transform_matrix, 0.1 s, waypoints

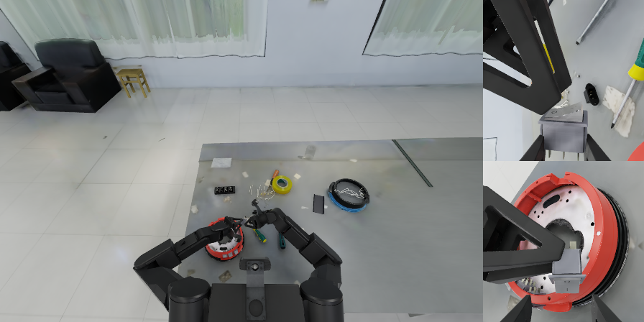R 401 16 164, 5 78 -63, 64 -50 -58, 41. L 413 59 153, 56 -74 -38, -42 15 -89, 26. Camera -91 21 1158, 69 3 -72, 2 -100 -2
right matrix: 0.763 0.645 0.045 0.401 0.378 -0.502 0.778 0.016 0.524 -0.577 -0.626 0.164; gripper: 0.041
left matrix: -0.717 -0.422 0.556 0.413 -0.658 0.146 -0.738 0.059 0.230 -0.895 -0.382 0.153; gripper: 0.026

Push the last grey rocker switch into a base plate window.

right matrix: 0.759 0.650 0.048 0.403 0.382 -0.503 0.775 0.021 0.528 -0.570 -0.630 0.164; gripper: 0.042
left matrix: -0.720 -0.424 0.549 0.411 -0.652 0.143 -0.745 0.057 0.237 -0.894 -0.379 0.154; gripper: 0.000
